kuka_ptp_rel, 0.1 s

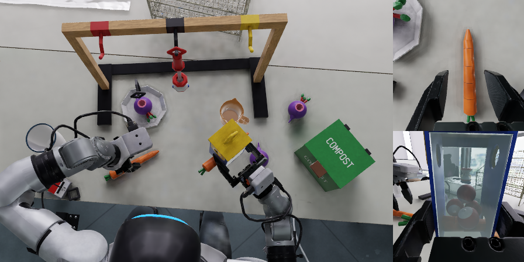R joints 6 -29 2 -15 33 -13 40, 257 -96 119, 68 72 15, 73 -69 0, 60. L joints -65 75 -56 -28 -81 67 -3, 228 125 43, 16 -30 -94, -85 -53 3, 43. Camera 86 -43 927, 24 2 -97, 10 -100 0

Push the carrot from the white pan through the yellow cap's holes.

R: GRIP(18.9)
L: PTP_REL {A1 6.04, A2 5.58, A3 0.19, A4 -0.45, A5 4.10, A6 -10.88, A7 -4.38}
L: GRIP(48.5)
